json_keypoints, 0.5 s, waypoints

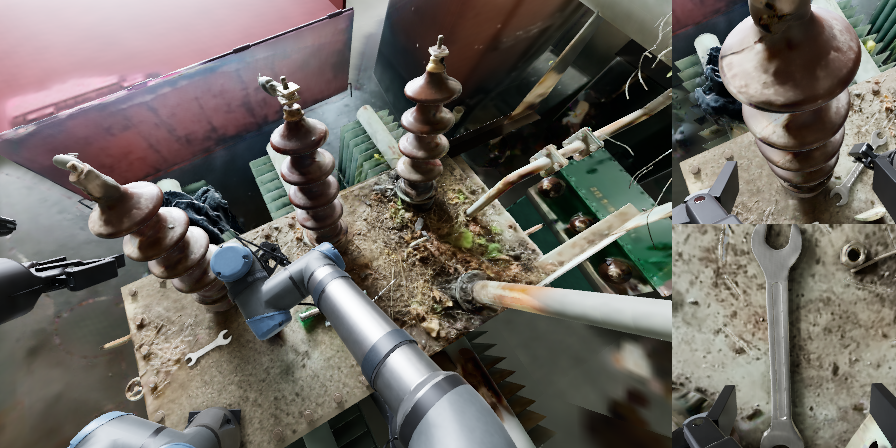R 386 149 60, 1 1 -100, -62 -78 -1, 88. L 373 342 436, 51 -1 -86, 2 -100 2, 87. Camera 250 -44 857, 39 -3 -92, -3 -100 2
{"right": {"points": [385.5, 148.7, 179.8, 419.8, 191.4, 60.2, 352.8, 107.3, 59.3]}, "left": {"points": [311.3, 342.4, 539.1, 373.5, 288.1, 436.9, 371.7, 395.1, 435.0]}}

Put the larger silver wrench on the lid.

{"right": {"points": [403.4, 152.8, 154.6, 420.5, 174.6, 34.8, 387.3, 132.1, 34.4]}}
